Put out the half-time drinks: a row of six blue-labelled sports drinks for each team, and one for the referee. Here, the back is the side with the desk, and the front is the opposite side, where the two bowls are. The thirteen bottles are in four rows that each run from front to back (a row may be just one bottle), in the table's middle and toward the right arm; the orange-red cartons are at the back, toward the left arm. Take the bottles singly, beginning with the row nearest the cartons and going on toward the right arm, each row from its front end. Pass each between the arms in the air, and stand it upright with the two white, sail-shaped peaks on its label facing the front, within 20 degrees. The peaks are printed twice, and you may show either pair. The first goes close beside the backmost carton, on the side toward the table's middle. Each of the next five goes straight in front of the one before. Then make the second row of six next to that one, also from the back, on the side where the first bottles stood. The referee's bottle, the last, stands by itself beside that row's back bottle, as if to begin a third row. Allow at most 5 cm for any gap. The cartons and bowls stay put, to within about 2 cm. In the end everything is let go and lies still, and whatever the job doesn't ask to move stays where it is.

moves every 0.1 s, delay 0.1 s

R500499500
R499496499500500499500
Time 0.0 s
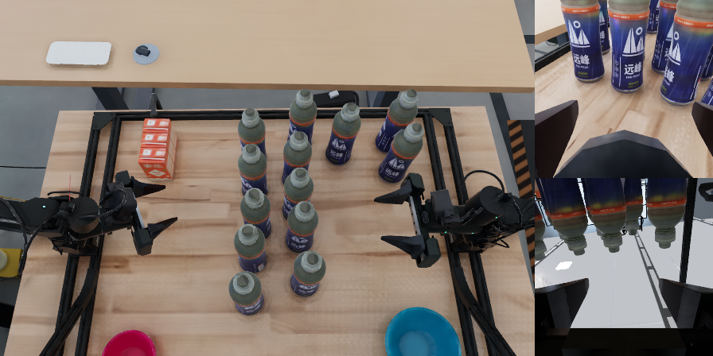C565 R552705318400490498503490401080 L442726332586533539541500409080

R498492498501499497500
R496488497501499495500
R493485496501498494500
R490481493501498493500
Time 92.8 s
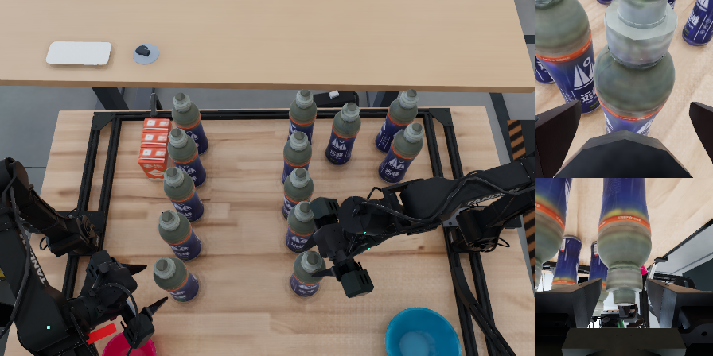C565 R517707297432569477532501405045 L441717286560565547562499422076

R500500499500500500463 L498488499500504500500
R500501500500500500463 L500487500500505501500
R500501500500500500463 L500487500500506500500
R500496500 L500486500500506500500
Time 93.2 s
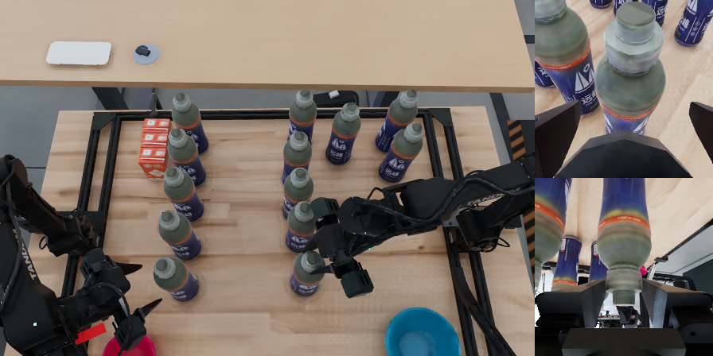C565 R517707297431569477532501405039 L440711285562565543557499418076

R499491500 L500486500500505500500
R500488500500498501490 L500486500500505500500
R499485500499495502490 L500486500500505500500
R499483499499494502490 L500487500500505500500
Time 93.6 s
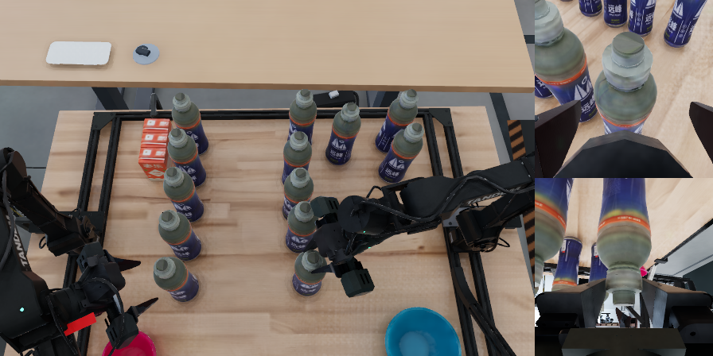C565 R517705297433570476533500406039 L440707285565565539552499414076

R500483499500494501490 L500487500500505500500
R500484499500494501490 L499486500500505500500
R500484500500495501490 L499486500500506500500
R499484499500495502490 L500486500500506500500
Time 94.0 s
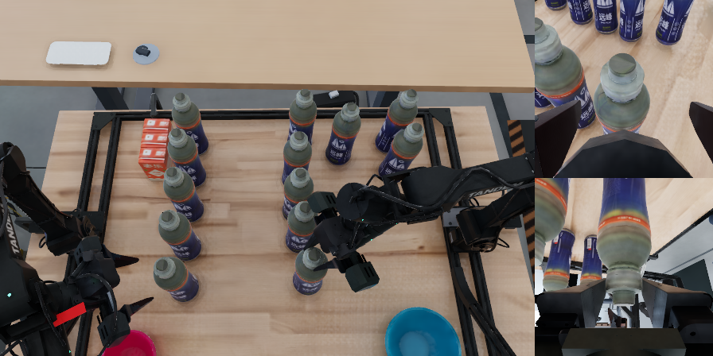C565 R517700297435570471541500409039 L440701284568565534545500411076

R499484499500494502490 L500487501501505500500
R499489500500496501490 L500492500500503500500
R499494500 L500497500
R499497499
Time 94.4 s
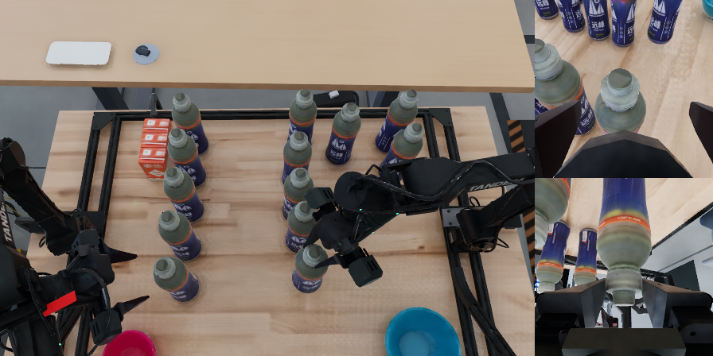C565 R517696297437570467546500411039 L440697284570565530540500408076

R499497500
R499497500
R500496500
R500497499
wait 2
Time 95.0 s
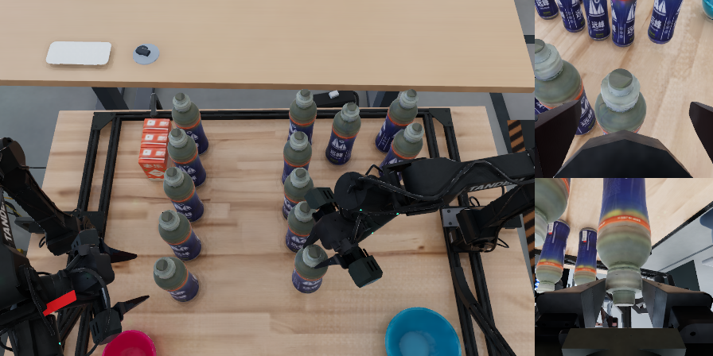C565 R517696297437570467546500411039 L440697284570565530540500408076

hold
L503500498
L512498493500498501500
L526496487500496502500
L542494482499495502500
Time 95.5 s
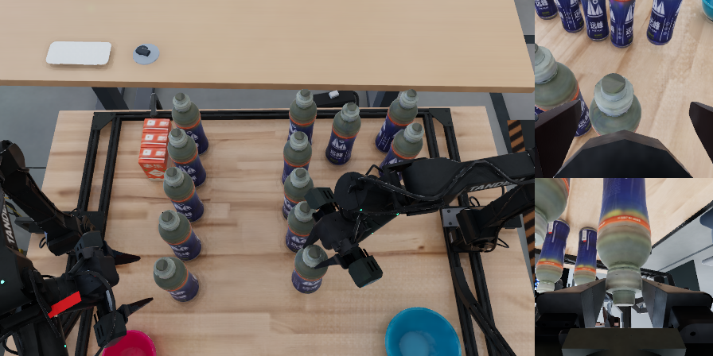C565 R517696296436570467546500411039 L443696283568566531542500409076

L557495482498494502500
L570497487498494502500
L580500495499494502500
L586502505500494501500
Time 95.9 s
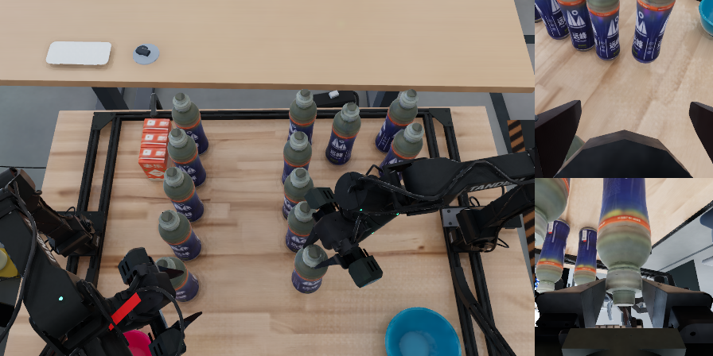C565 R517696297436570467546500411039 L467695277563569535549500413076

L586505516500494499500
L580507524500495498500
L568509528501496498500
L551507526501497499500
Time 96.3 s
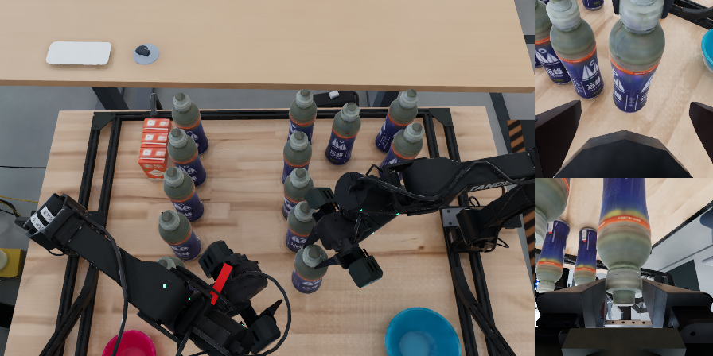C565 R517696296436570467546500411039 L504699285561569540556499417076

L531505517
L512502506
L502500501
hold
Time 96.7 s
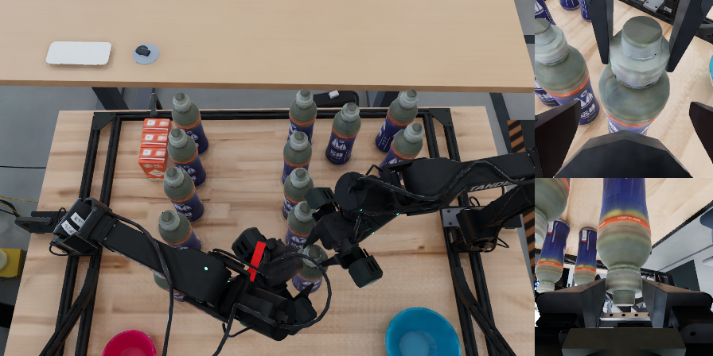C565 R517696297436570467546500411039 L512701290560568541557499418076

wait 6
L503504501
L507508503
L509508505
L509509505
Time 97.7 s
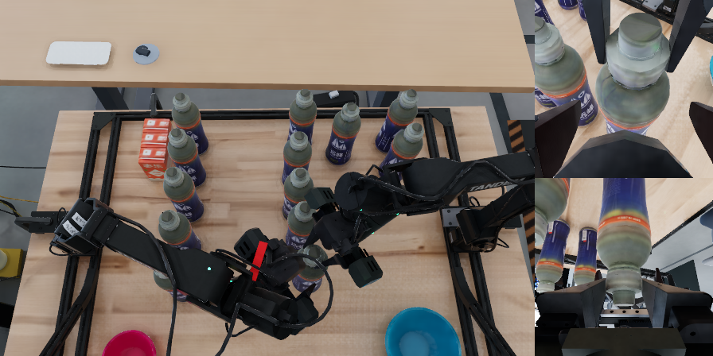C565 R517696297436570467546500411039 L513702290560568541557499418076

L508508506
L508508505
L508509505
L508509505
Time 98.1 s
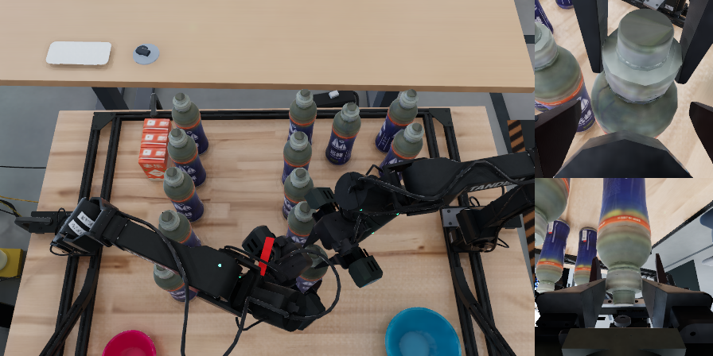C565 R517696297436570467546500411039 L517706293560568541557499418076

L509509506
L509509506
L506507504
L504505502
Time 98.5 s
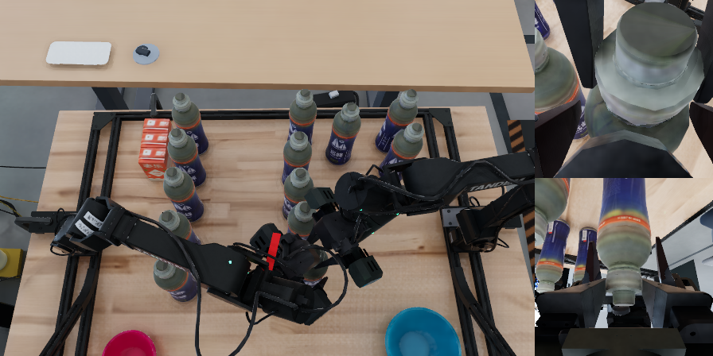C565 R517696297436570467546500411039 L519709295560569541557499418076

L502503501501500500460
L501501500501500500460
L500500501500500500460
L500499501500500500460
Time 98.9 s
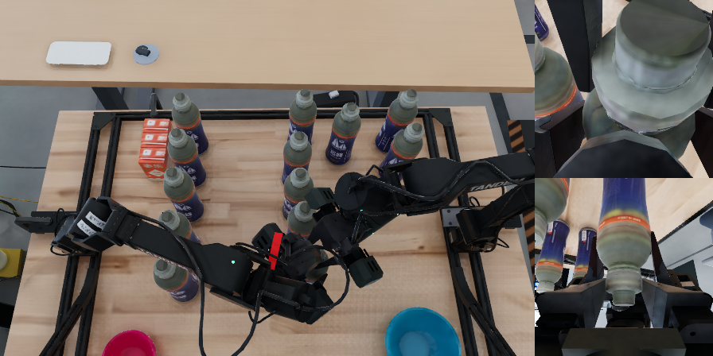C565 R517696296437570467546500411039 L520710295560568541557499418064

L500500500500500500460
R500502500500500500514 L500499499
R501504499500500499511 L501497500500500499490
R503500501500500499510 L501497500
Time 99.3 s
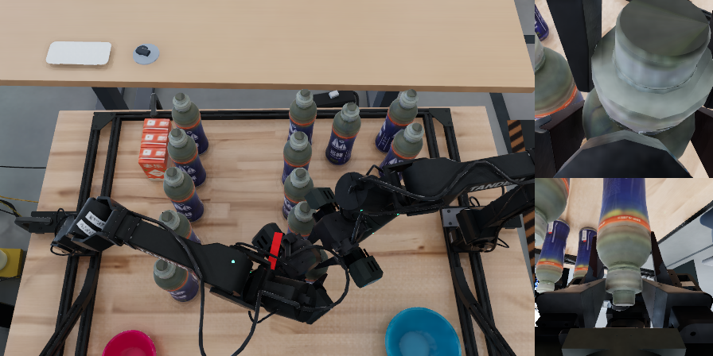C565 R517695296436569467546500411043 L520711295560569541557499418064

R505498502 L500496501
R505497503 L500496501
R505497503 L500496501
R505498502 L500495501
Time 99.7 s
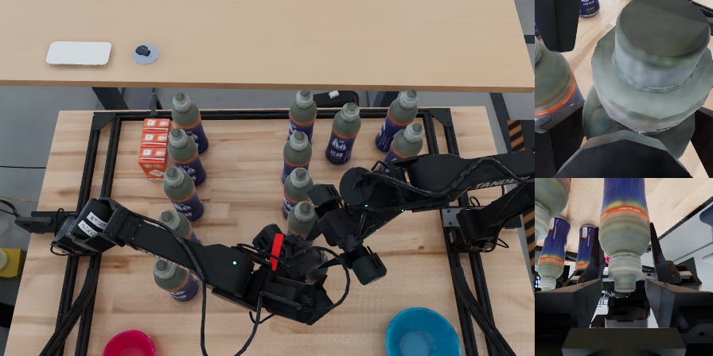C565 R518693297436569466546500411048 L520711295560569541557500418064

R505498502 L500497501
R504499502 L500498501
R503499502
R503500502
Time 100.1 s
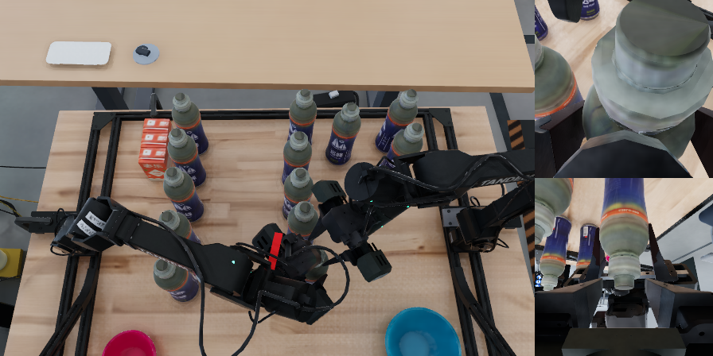C565 R519691298436569466546500411048 L520711295560569541557499418064

R503500501
R503500502
R503500501
R503500501
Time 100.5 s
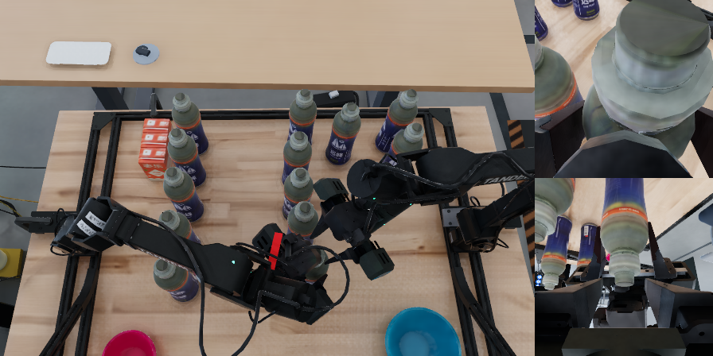C565 R520689298436569466546500411048 L520711295560568541557499418064

R503501501501500499532
R503501502501500499532
R503500501500500499520
R503500501
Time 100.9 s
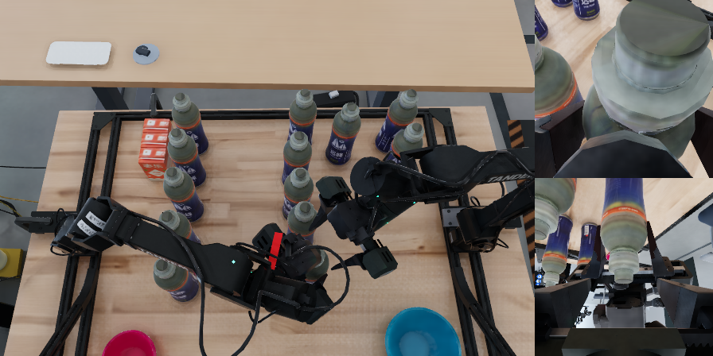C565 R521688299435569467546500411077 L520711295560568541557499418064

R503500501
R503501502
R502502501
R501502501
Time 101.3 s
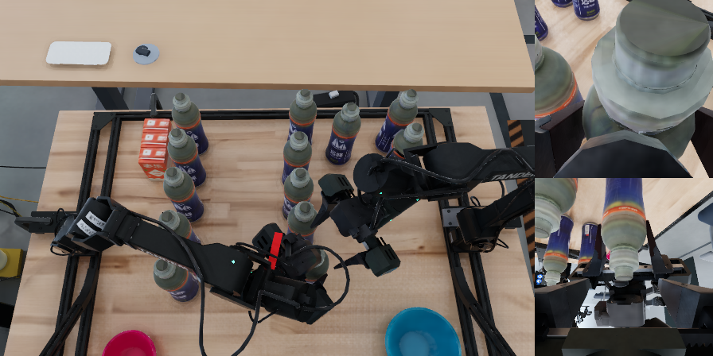C565 R522687299435569466546500411079 L520711295560568541557499418064

R500503501
R500503500
R501504500
R500504500
R500503500
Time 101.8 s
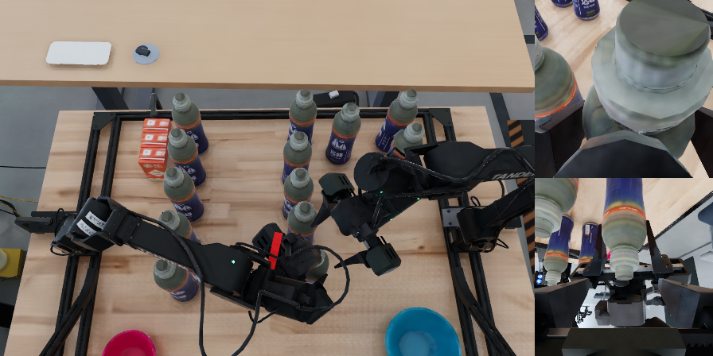C565 R522687299436569467546500411079 L520710295560568541557499418064

hold
hold
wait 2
L495501494
L480503479499501501490
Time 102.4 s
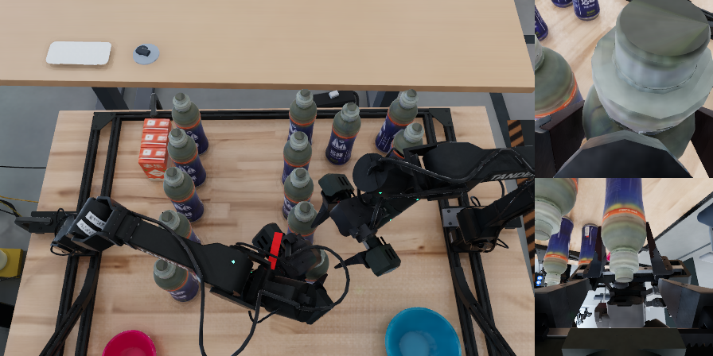C565 R522688299436569467546500411079 L520710295560568541557499418064

L460506461498502503490
L440509449497503504490
L425511448498504504490
L414512454499504503490
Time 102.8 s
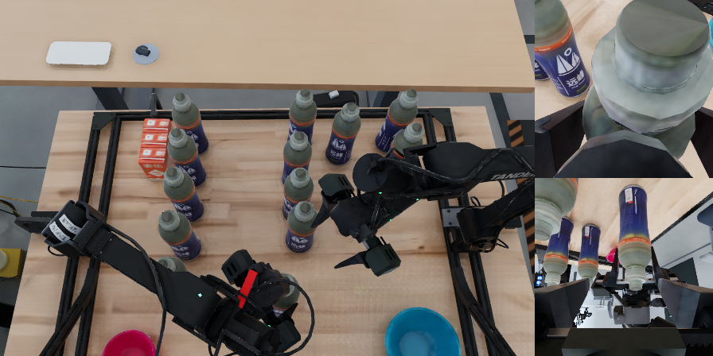C565 R522688299436569467546500411079 L502712279559571537554499416064

L409512465500505502490
L411511479501505500490
L421511492502505499490
L435509500502504498490
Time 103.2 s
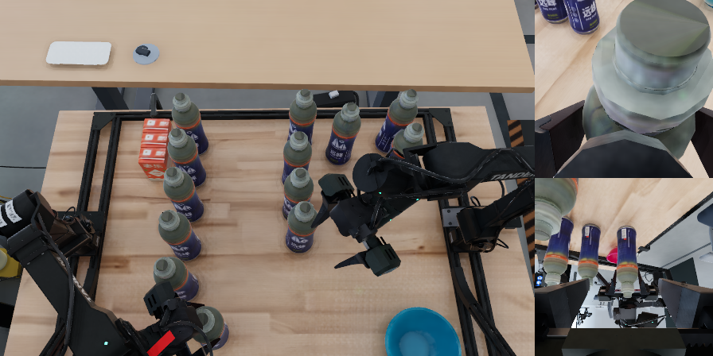C565 R522688299436569467546500411079 L466715266561572534548500412064

L452508505502503498490
L472505505501502498490
L490502503
L498501501
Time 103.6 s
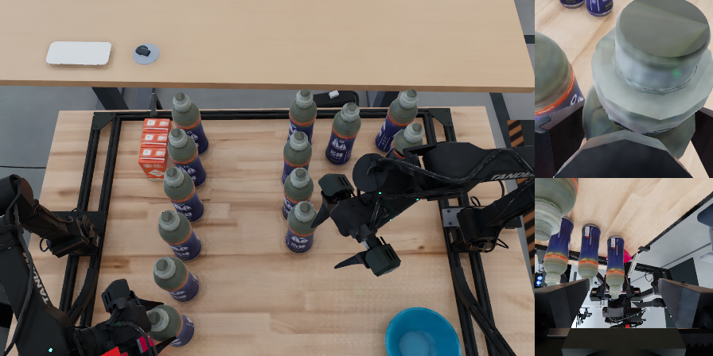C565 R522688299436569467546500411079 L449717267565569532545500411064

hold
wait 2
R498503505500503501500
R494509519500513503500
R491517533500524506500
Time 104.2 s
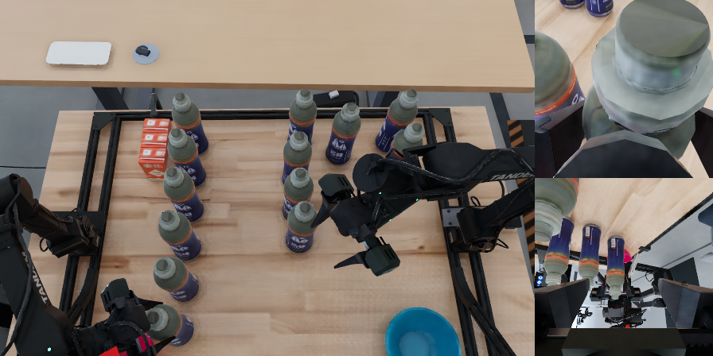C565 R522689302433568470541501409079 L449717268565569532545500411064

R491522546499532509500
R496521548498533511500
R501518542497529510500
R502511529497520507500
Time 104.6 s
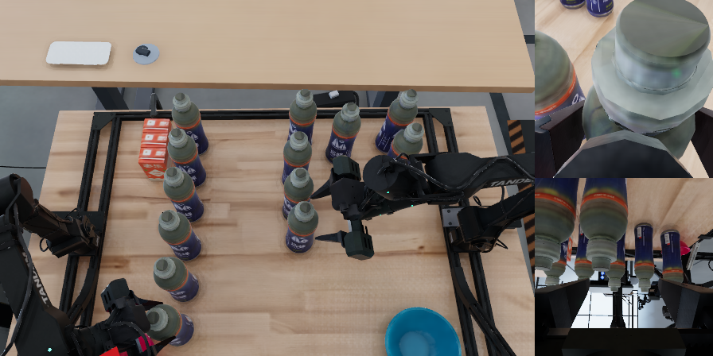C565 R520698319419558503498502400079 L449717268565569532545500411064

R501505512499508503500
hold
hold
hold
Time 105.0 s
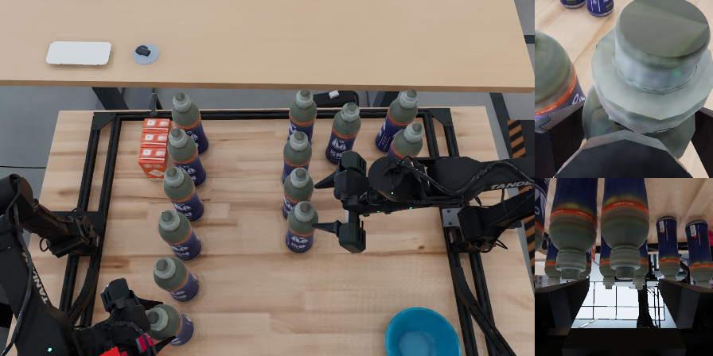C565 R520699322418556508491501400079 L449717268565569533545500411064

hold
R498502500500500501483 L501504500
R497504500500500500483 L501508499
R496504500500500500489 L500510500
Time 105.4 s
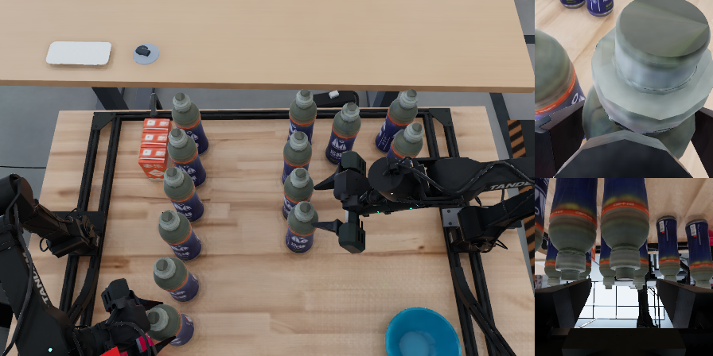C565 R520699322417556508491501400069 L449718268565569532545500411064

R495504500 L501510500
R495504501 L501507500
R496505500 L500505500
R496505500 L500502500500500500514
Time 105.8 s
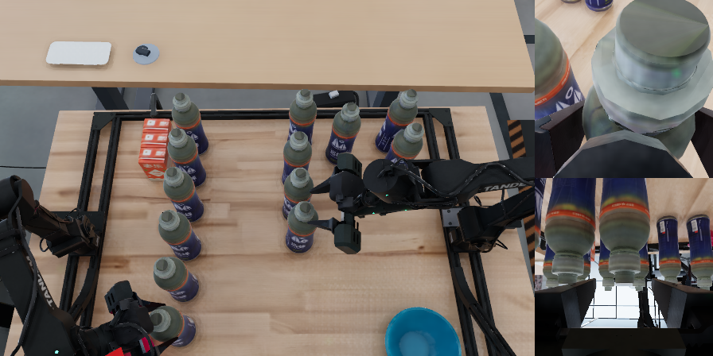C565 R518701322417555508491501400063 L449721268565569533545500411064

R496505500 L500501499500501500514
R496504501 L500501500500500500512
R496505500
R496505500 L495498498
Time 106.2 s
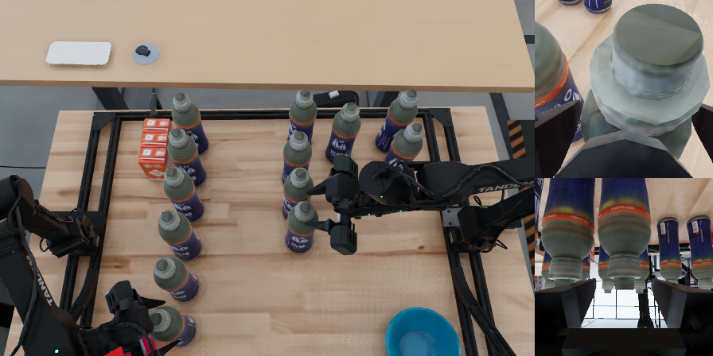C565 R517703323417555508491501400063 L449721268566568532545499411076

R496505500 L491493497
R496505500 L490491496
R496506501 L490492495
R497504500 L490492495
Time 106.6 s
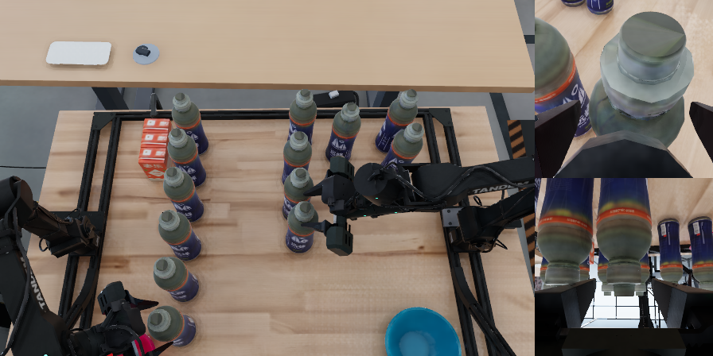C565 R515705323417556508491501400063 L447718266566568533545499411076

R497504500 L490492496
R497503500 L490492496
R498502501 L490492495
R499502500500500500460 L490492495500501501500
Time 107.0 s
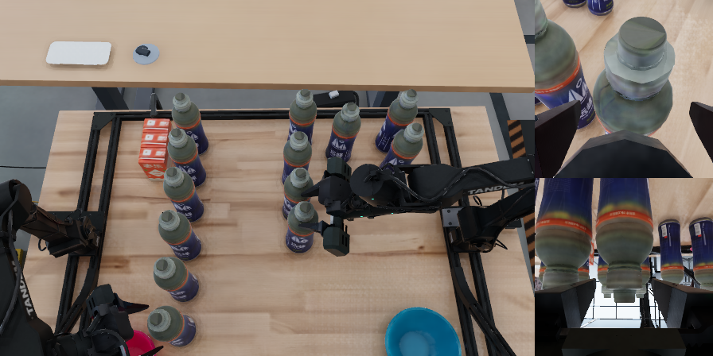C565 R514706323417556508491501400063 L443714264566568532545499411076

R500502500500500500460 L490492496
R500500500500500500460 L494491498500502501500
R500500500500500500462 L498489499500503500500
R500501500500500500463 L500493500
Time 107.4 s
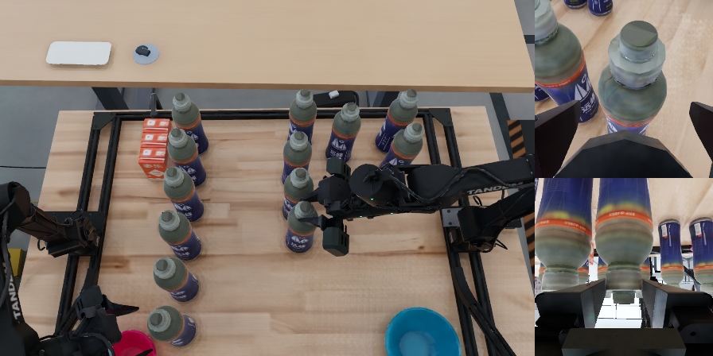C565 R514706323417555508491501400039 L440710263566568531543499410076

R500501500500500500463 L500493500501502501500
L500492500501503501500
L499492500500503500500
R500496500 L499491500500504500500
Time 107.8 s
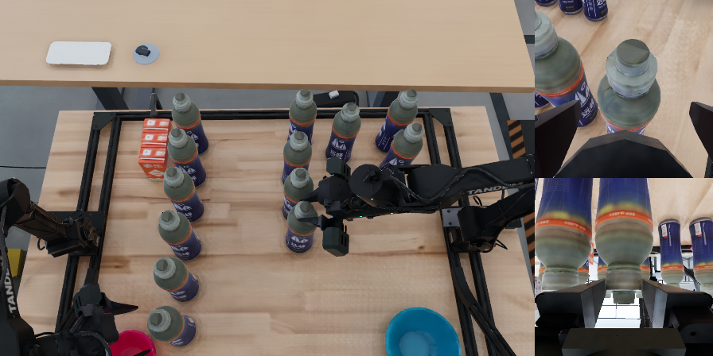C565 R514706323417555508491501400039 L440707263567568529540500408076

R500491500500500501490 L500488500500504500500
R500488500 L500486500500504500500
R499484500 L499487500500504500500
R499481500 L499487500500505500500
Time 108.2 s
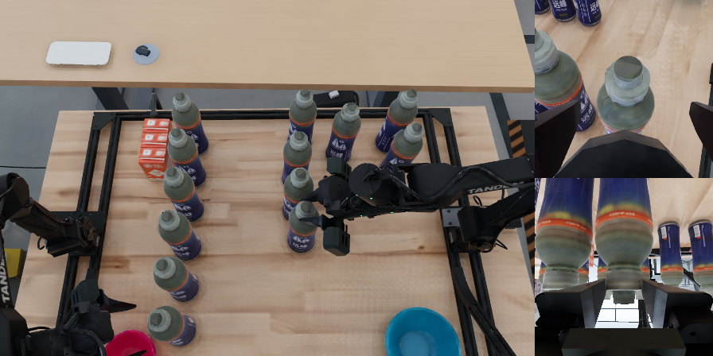C565 R514705323418557508491501400039 L440701263569568525535499406076

R499480500 L500487500501505501500
R499487500 L500493500500503501500
R499492500
R499495500
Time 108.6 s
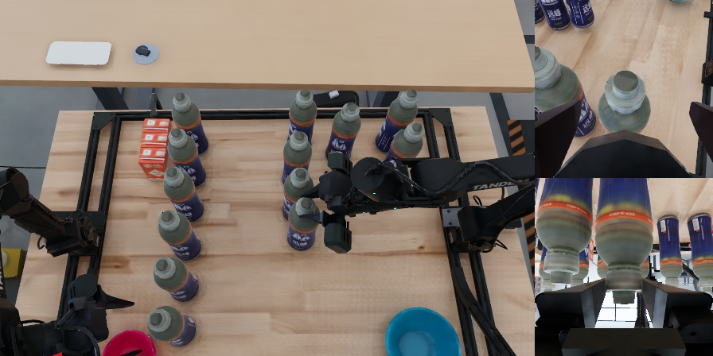C565 R514701323418557508491501400039 L440697263570568522530500405076

R500495500
R500495500
R499494500
R499497500
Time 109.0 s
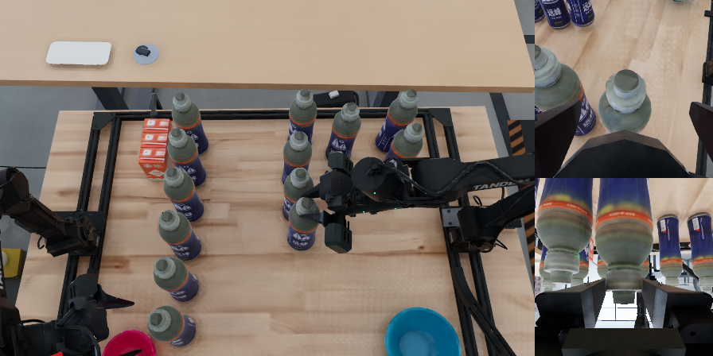C565 R514700323418556508491501400039 L440698263569569522530500405076

R499497500
hold
hold
hold
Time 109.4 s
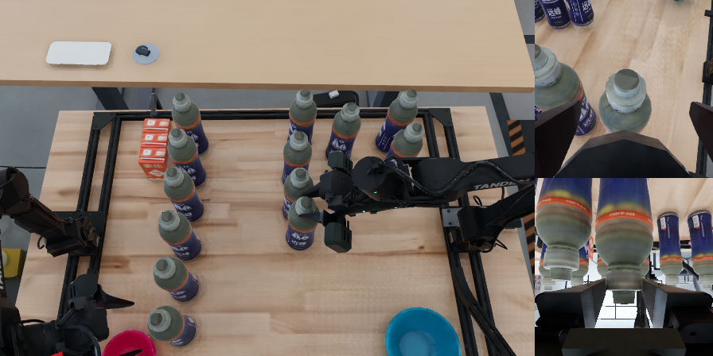C565 R514700323417556508491500400039 L440698263569569522530500405076

hold
R494495487500493500490
R483485462501481500490
R481481454501477500490
R490489472500486500490
R498498494500497500490
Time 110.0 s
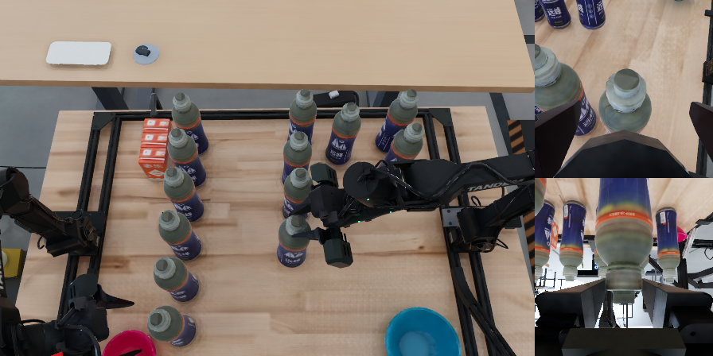C565 R508694309418555488515501401039 L440698263569569522530500405076

R500502502
hold
hold
hold
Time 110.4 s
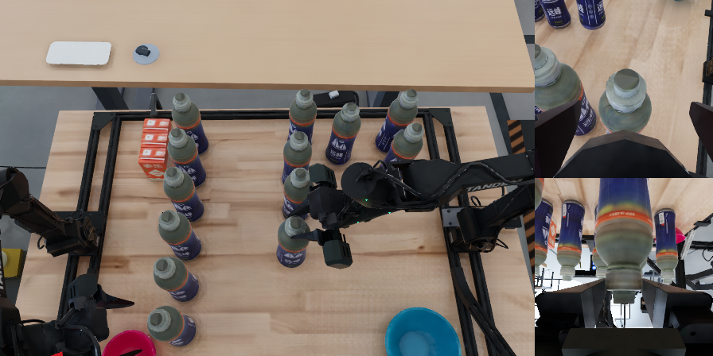C565 R508695310418556490513502401039 L440698263569569522530500405076

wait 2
L502500500
L507501501501499502500
L514502503501498505500
L521503505501499507500
L527504507501499508500
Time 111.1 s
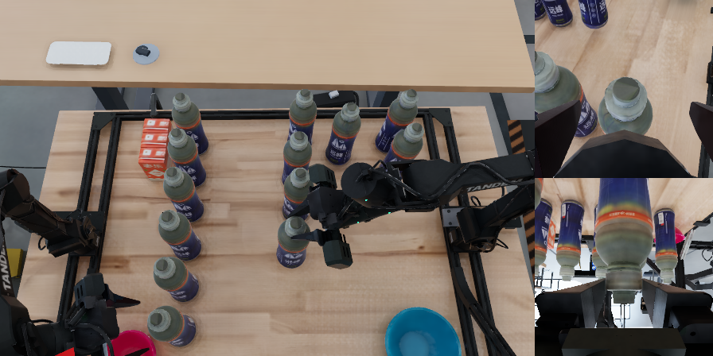C565 R508695310418556490513502401039 L445699264565573524532502405076

L533504509500499509500
L540503513499500510500
L545501517498501509500
L548499522498502508500
